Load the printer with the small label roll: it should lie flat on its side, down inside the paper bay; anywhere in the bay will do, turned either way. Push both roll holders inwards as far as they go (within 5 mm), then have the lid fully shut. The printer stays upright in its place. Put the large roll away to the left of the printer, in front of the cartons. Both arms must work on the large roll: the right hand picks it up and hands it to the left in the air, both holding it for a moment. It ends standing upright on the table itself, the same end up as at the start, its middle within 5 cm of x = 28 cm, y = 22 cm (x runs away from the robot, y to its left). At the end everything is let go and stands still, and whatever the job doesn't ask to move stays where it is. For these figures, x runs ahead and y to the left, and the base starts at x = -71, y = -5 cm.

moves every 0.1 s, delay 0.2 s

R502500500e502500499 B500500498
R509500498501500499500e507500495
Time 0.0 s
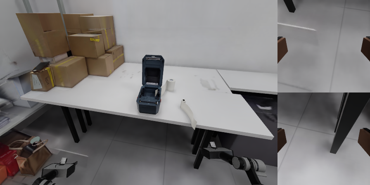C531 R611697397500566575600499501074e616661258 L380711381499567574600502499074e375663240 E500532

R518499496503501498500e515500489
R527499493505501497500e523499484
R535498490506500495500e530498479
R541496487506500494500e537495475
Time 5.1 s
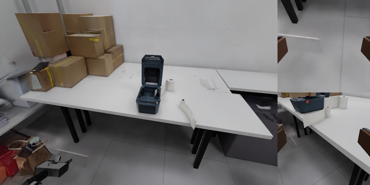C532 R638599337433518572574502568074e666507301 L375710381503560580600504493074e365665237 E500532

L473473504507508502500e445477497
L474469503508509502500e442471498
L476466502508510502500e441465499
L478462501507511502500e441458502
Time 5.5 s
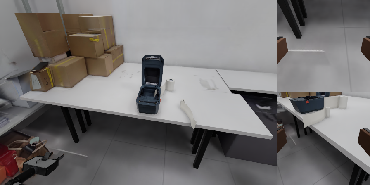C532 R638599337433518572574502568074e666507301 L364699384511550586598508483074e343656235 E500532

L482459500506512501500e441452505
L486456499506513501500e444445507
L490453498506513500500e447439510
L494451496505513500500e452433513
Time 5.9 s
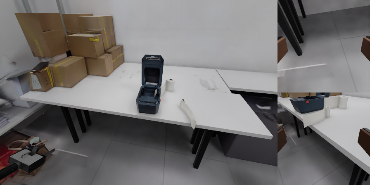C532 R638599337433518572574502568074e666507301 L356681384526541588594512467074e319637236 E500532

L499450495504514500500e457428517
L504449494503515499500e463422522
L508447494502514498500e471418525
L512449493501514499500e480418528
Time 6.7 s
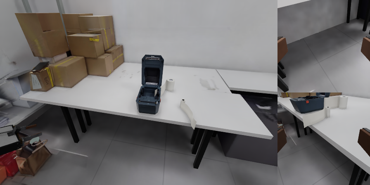C532 R638599337433518572574502568074e666507301 L362636379562529573573510433074e292573254 E500532

L532461493497511497500e524427539
L533460494497511497500e531430538
L535462495497510498500e538435538
L536466496497509498500e544441537
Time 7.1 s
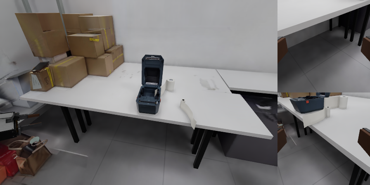C532 R638599337433518572574502568074e666507301 L374615377575527560561505421074e299541270 E500532

L537469496496508497500e548447535
L538473497496507498500e551454533
L538476497497507498500e554460531
L537479497498506498500e555466529
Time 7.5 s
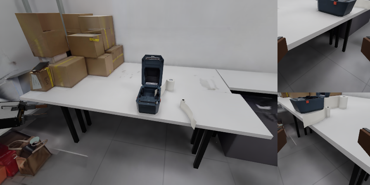C532 R638599337433518572574502568074e666507301 L390600376584525549551498414074e318516286 E500532

L536483497498505499500e554472525
L534485496498505499500e553477522
L532487496498505499500e551482519
L530491497498504499500e547487517
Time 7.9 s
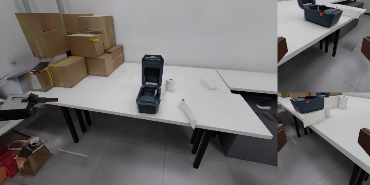C532 R638599337433518572574502568074e666507301 L404591375588524541544495410074e338503296 E500532

L527493497498503499500e542491514
L523494496499503499500e537493511
L519496496499503499500e531495509
L515498498e525497506
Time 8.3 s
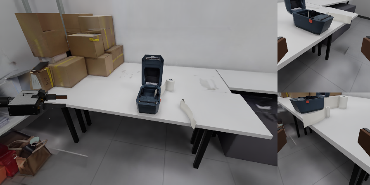C532 R638599337433518572574502568074e666507301 L418586373591522535537491408074e359497304 E500532

L511498499e518497504
L506499499e510499502
L502500499e504500501
hold
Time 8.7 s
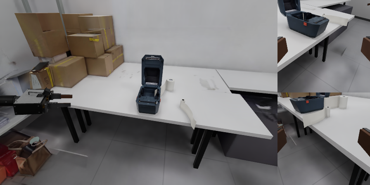C532 R638599337433518572574502568074e666507301 L424584372592522533535490407074e368496307 E500532

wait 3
B504503500
B508506501
B512508500
B515511500
B516512500
B516512500
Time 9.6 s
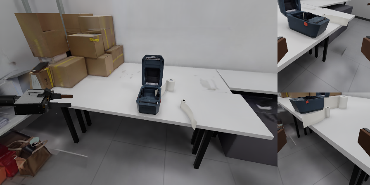C531 R633594337434518573574502567074e660502301 L420580374592522532534490407074e364491309 E500532

B516512500
B516512500
B517512500
B517512500
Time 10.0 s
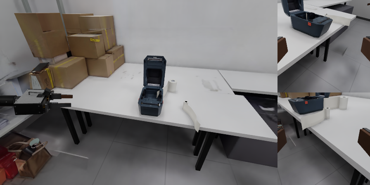C531 R635600337433518572574502567074e662508301 L421585373592522532535490407074e366496308 E500532

B517513500
B517513500
B516513501
B516512501
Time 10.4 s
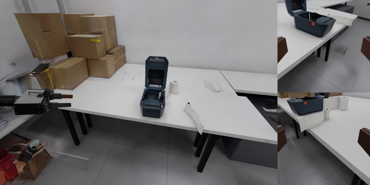C532 R639602335433518572574502567074e667510298 L425587370592522532535490407074e370498305 E500532

B516512500
B516512500
B517512500
B517513500
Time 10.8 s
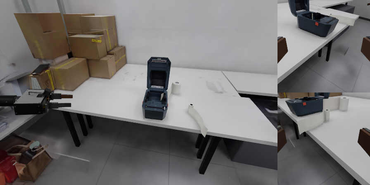C531 R639599334434518573574502567074e667507297 L426585371592522532534490407074e370496306 E500532

B517513500
B517513500
B516512500
B516512500
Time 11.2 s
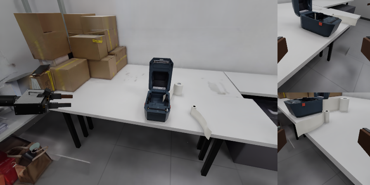C531 R636601332434518573575502566074e663509295 L423586370592522531534490406074e367498306 E500532

B516512500
B516512500
B517512500
B517513500
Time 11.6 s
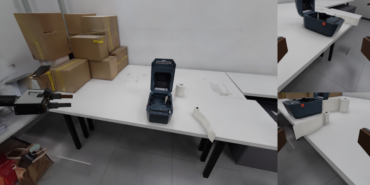C532 R636600336435518573575502566074e663508299 L423585374593522531534490406074e367496310 E500532

B517513500
B517513500
B516512501
B516512500
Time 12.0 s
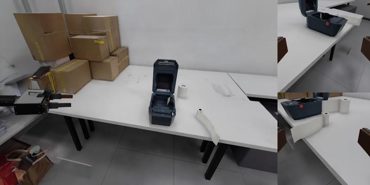C532 R632602336434518573574502567074e660510300 L419587373592522532534490407074e363498309 E500532

B516512500
B516512500
B517513500
B517513500
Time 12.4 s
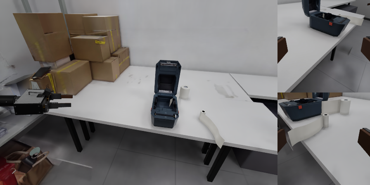C533 R638599336435518574575502566074e665507299 L426584376593522530533490406074e369495312 E500532

B517513500
B517512500
B516512500
B516512500
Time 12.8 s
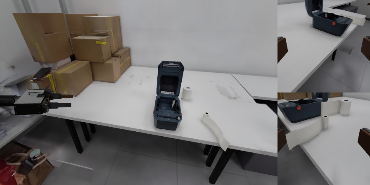C532 R637600334434518573575502567074e664508297 L423585371592522531534490407074e367496307 E500532

B516512500
B516512500
B517513500
B517513500
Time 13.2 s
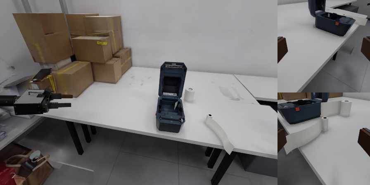C531 R636599337434518573574502567074e663507300 L422584373592522532534490407074e366496309 E500532

B517513500
B517513500
B516512500
B516512500
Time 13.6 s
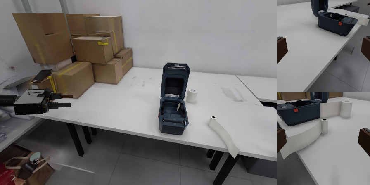C532 R638598333434518573574502567074e665506297 L425583369592522532535490407074e369494305 E500532

B512509500
B508507500
B505504500
hold
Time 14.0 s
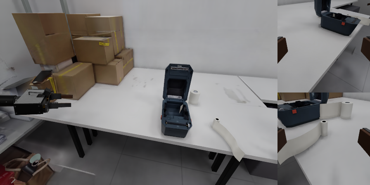C531 R639594339434518573574502567074e667502302 L426580375592522532535490407074e370491310 E500532

hold
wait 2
R496504504e500502501
R487516516499497499500e502506504
R475530529498493498500e503512508
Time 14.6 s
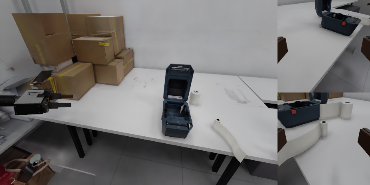C531 R639595339434518573574502567074e667503302 L426580375592522532535490407074e370491310 E500532

R464536541498492498500e504518511
R457535549499493498500e503521512
R455530553500495498500e503522513
R458523550500497498500e502520511
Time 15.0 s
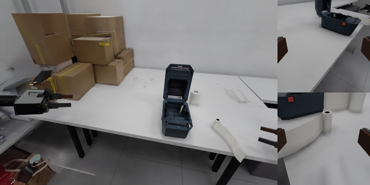C531 R629606350429522567569502573074e668507305 L426580375592522532535490407074e370491310 E500532

R466514541e502516509
R479506526e501511506
R492501510e500505502
R499500502
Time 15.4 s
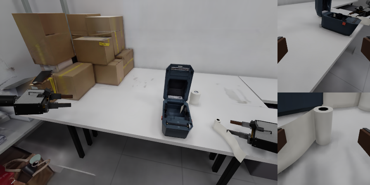C531 R611617372426525563565500576074e669515310 L426580375592522532535490407074e370491310 E500532

hold
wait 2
R495501503501499500493
R491503506501499500493
R494502504500500500488
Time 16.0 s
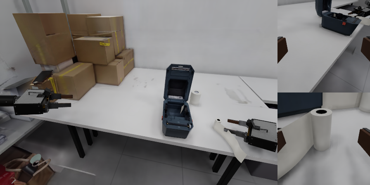C531 R610617374426524563565500576074e669516310 L426580375592522532535490407074e370491310 E500532

R494502504500500499486
R492502506500500499491
R493502505
R494502505500500500495
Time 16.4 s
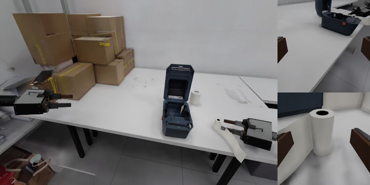C531 R607618376426524563565499576056e667517312 L426580375592522532535490407074e370491310 E500532

R494502505500500500495
R494502505
R495501504
R496501503500500500495
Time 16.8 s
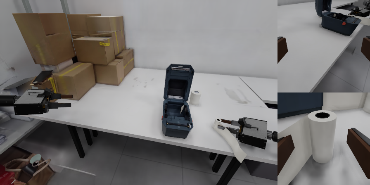C531 R604619378426524563565500576051e665518314 L426580375592522532535490407074e370491310 E500532

R496502503500500500495
R496502503
R496501503
R496501503
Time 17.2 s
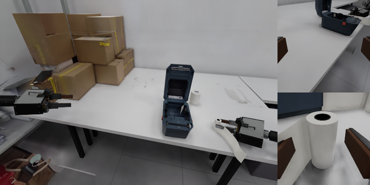C531 R603619379426524563565500576046e664519315 L426580375592522532535490407074e370491310 E500532

R497501503
R499500501501500500493
R500500500501500500493
R500500500500500500486
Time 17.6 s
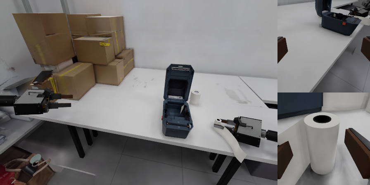C531 R601620381426524563565499576044e664519316 L426580375592522532535490407074e370491310 E500532

R500500500500500500486
R500500500500500500486
R500500500500500500486
R500500500500500500486
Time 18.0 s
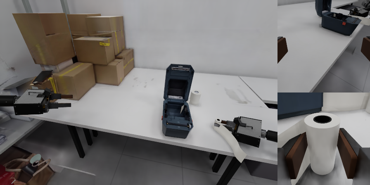C531 R601620381426524563565499576028e664520316 L426580375592522532535490407074e370491310 E500532

R500500500500500500493
R500500500500500500493
R500497500500500500493
R500493500
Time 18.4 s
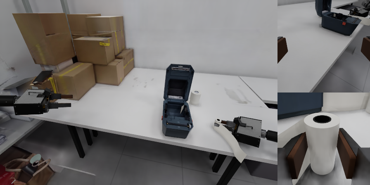C531 R601620381426524563565499576027e664519316 L426580375592522532535490407074e370491310 E500532

R500491500
R500491500
R500495500
hold
